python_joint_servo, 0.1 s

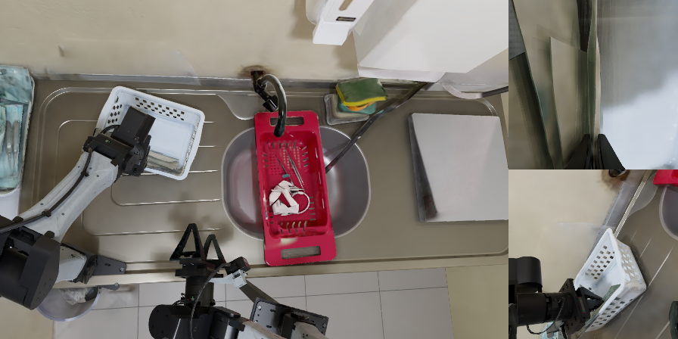R joints 92 79 45 -11 73 107, 150 22 200, 95 24 -20, -6 -49 -87, 98. L joints -9 89 54 -40 -3 -100, 311 237 50, 28 2 -96, 96 2 28, 6. Camera 134 49 979, 23 -12 -97, 27 -94 18
right.servo_j([1.604, 1.375, 0.782, -0.193, 1.280, 1.863])
right.gripper.move(0.098)
left.servo_j([-0.150, 1.545, 0.937, -0.691, -0.055, -1.738])
left.gripper.move(0.006)

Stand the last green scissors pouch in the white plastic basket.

left.servo_j([-0.158, 1.441, 1.019, -0.871, -0.053, -1.743])
left.gripper.move(0.005)
